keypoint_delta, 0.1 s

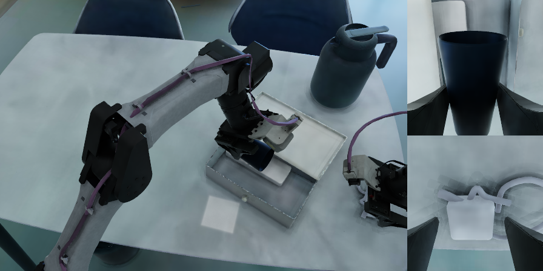R 387 745 298, -30 95 7, 28 2 96, 83. L 76 651 404, 39 88 -27, -61 3 -79, 54. Camera 766, -2 83 56, 100 3 0

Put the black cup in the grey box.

R500500500499500496501500504 L505530482521495523470501458
